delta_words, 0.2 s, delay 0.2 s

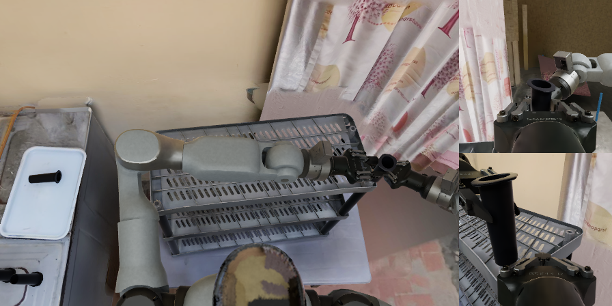R 432 971 475, -73 33 60, 63 -1 77, 0. L 436 876 407, 97 24 8, 8 0 -100, 32. Camera 1510, 2 89 45, 100 -2 0

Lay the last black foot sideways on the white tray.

R right 1 down 4 near 1 tipnear 1 L left 2 up 12 away 2 tipaway 0 close 32
